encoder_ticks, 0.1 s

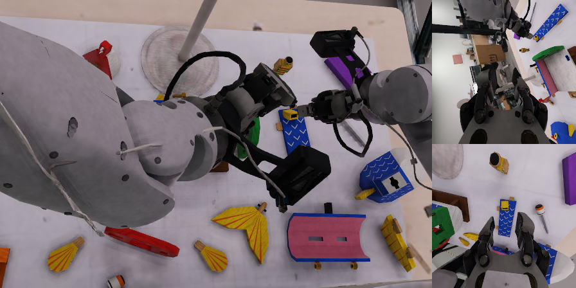R joints -66 -61 62 -81 -48 6 66, 427 -219 76, 23 22 -95, 22 -96 -17, 47. L joints -18 -66 52 -118 82 29 -25, 362 -42 302, 46 -76 -46, -38 30 -88, 28. Camera 147 199 852, 26 -28 -92, -8 -96 27
1296,1357,2753,1131,1504,2115,2795,47,1848,1295,2644,707,2985,2379,1766,28

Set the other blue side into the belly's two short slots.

1296,1357,2753,1131,1504,2115,2795,47,1857,1307,2587,673,2878,2362,1748,28
